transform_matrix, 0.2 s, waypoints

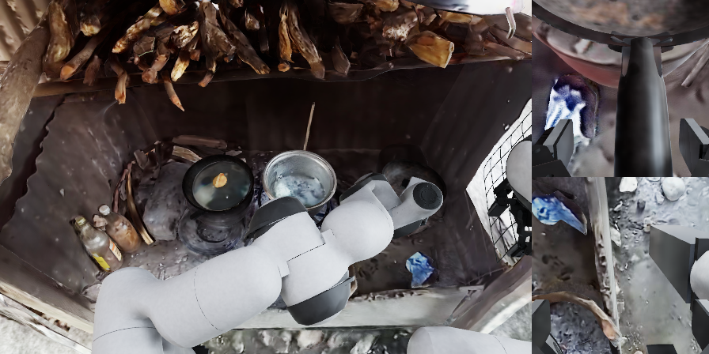R 237 -389 541, -3 -1 -100, -100 -1 3, 85. L 502 -344 193, 42 -15 -89, -41 -91 -4, 64. Camera -123 55 1099, 64 5 -76, 8 -100 0
right matrix: 0.007 -1.000 -0.029 0.237 -1.000 -0.007 -0.012 -0.389 0.012 0.029 -1.000 0.541; gripper: 0.085
left matrix: 0.810 -0.406 0.422 0.502 -0.378 -0.913 -0.152 -0.344 0.447 -0.037 -0.894 0.193; gripper: 0.064

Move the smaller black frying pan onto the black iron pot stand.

right matrix: 0.006 -1.000 -0.029 0.237 -1.000 -0.005 -0.012 -0.389 0.012 0.029 -0.999 0.542
left matrix: 0.805 -0.429 0.411 0.512 -0.382 -0.904 -0.194 -0.356 0.454 -0.001 -0.891 0.182; gripper: 0.065
